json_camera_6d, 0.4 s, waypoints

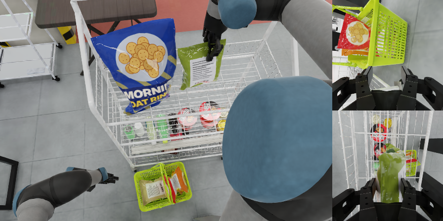R 147 -206 749, -6 52 85, 17 85 -51, 42. L -336 455 1388, 84 29 45, -54 55 64, 50. Camera 1651, 1 -42 -91
{"right": {"position": [0.147, -0.206, 0.749], "rotation": [0.985, -0.113, 0.134, 0.166, 0.847, -0.506], "gripper": 0.042}, "left": {"position": [-0.336, 0.455, 1.388], "rotation": [0.065, 0.780, -0.623, -0.536, 0.554, 0.638], "gripper": 0.050}}

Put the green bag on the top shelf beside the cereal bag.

{"right": {"position": [0.146, -0.202, 0.755], "rotation": [0.985, -0.117, 0.128, 0.167, 0.841, -0.514], "gripper": 0.043}, "left": {"position": [-0.336, 0.455, 1.387], "rotation": [0.066, 0.780, -0.623, -0.536, 0.554, 0.637], "gripper": 0.050}}
